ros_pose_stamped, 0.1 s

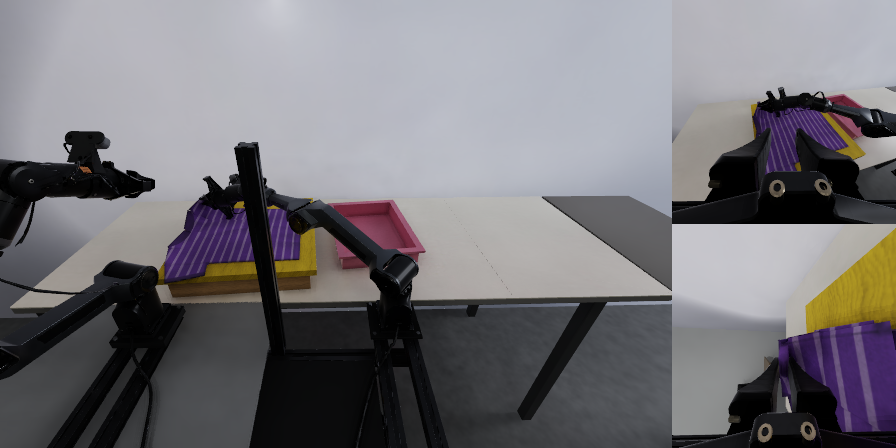R 439 291 154, 41 88 -26, 1 -29 -96, 11. L 107 271 361, 89 -23 -39, -25 -97 0, 32. Camera -518 -143 622, 86 -2 -52, -3 -100 0
right_pose: {position: {x: 0.4392, y: 0.2914, z: 0.1543}, orientation: {x: -0.785, y: 0.119, z: -0.172, w: 0.584}}
right_gripper: {position: 0.0115}
left_pose: {position: {x: 0.1065, y: 0.2708, z: 0.3610}, orientation: {x: 0.828, y: -0.105, z: 0.546, w: 0.067}}
left_gripper: {position: 0.0321}

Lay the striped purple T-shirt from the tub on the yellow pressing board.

right_pose: {position: {x: 0.4354, y: 0.2936, z: 0.1531}, orientation: {x: -0.787, y: 0.115, z: -0.165, w: 0.583}}
right_gripper: {position: 0.0000}
left_pose: {position: {x: 0.1065, y: 0.2708, z: 0.3610}, orientation: {x: 0.828, y: -0.105, z: 0.547, w: 0.068}}
left_gripper: {position: 0.0320}
